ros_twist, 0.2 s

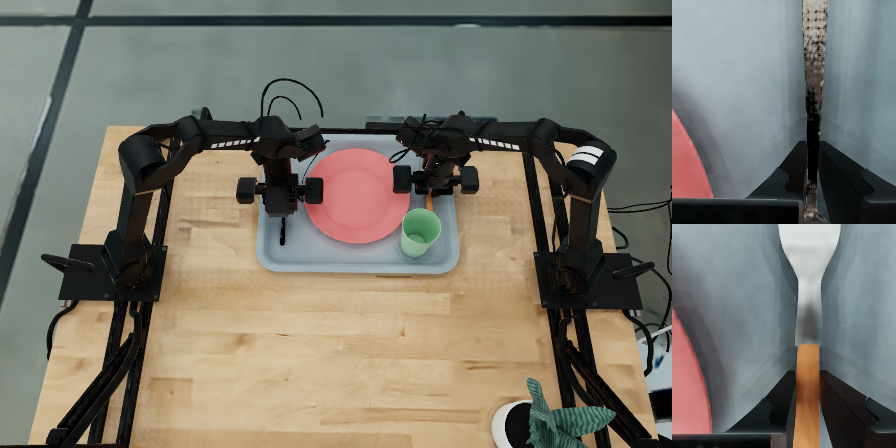R 210 -183 21, 0 1 -100, 1 -100 -1, 12. L 166 155 22, -21 -1 -98, -1 100 -1, 5. Camera -318 30 1043, 40 0 -92, 2 -100 0

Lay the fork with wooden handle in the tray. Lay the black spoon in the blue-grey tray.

right_twist: {linear: {x: -0.003, y: 0.001, z: 0.002}, angular: {x: 0.00, y: 0.00, z: 0.00}}
right_gripper: {position: 0.000}
left_twist: {linear: {x: 0.002, y: -0.004, z: -0.002}, angular: {x: 0.00, y: -0.01, z: 0.00}}
left_gripper: {position: 0.000}
